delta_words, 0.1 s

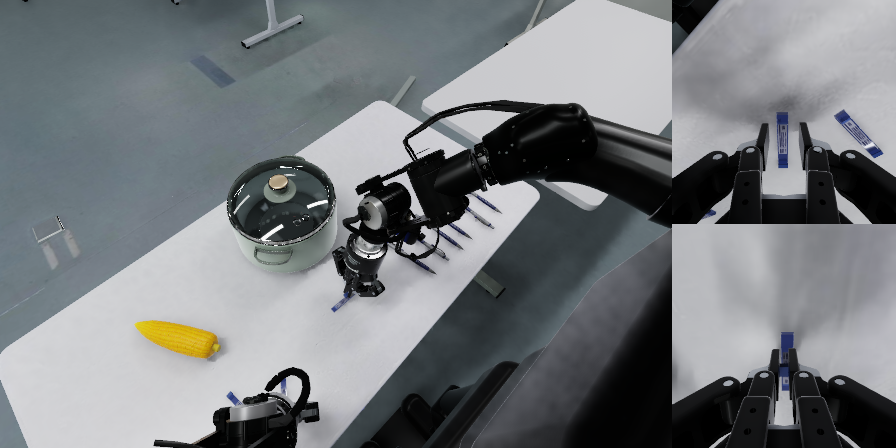R 32 698 302, -17 98 -14, 66 1 -75, 10. L -96 701 72, -3 98 21, -99 0 -12, 29. Camera 725, 0 83 56, 100 0 0

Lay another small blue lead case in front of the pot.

R right 1 down 7 near 1 tipaway 0 close 10 L right 1 down 7 near 1 tipaway 0 open 1
